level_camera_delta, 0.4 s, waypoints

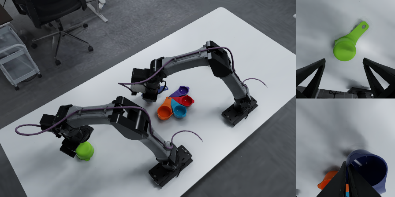R 11 1006 648, -13 99 3, 16 -1 99, 4. L -279 974 396, 1 100 0, 46 0 89, 89. Camera 1059, 1 84 55, 100 -1 0

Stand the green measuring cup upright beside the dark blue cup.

R506493480502505504497 L500500501501502500501
